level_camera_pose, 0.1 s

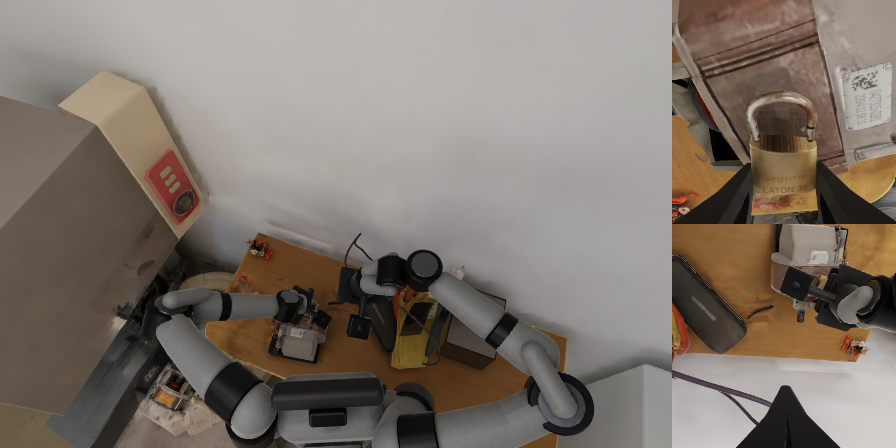R 19 882 340, -24 97 9, -96 -25 11, 0. L -151 1202 413, -14 99 6, -47 -1 -88, 33. Camera 1366, -2 85 52, 100 2 0
R505721335476597509404475511000 L462800353486599506453499412033

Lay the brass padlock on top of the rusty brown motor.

L464802353487599507454500411019
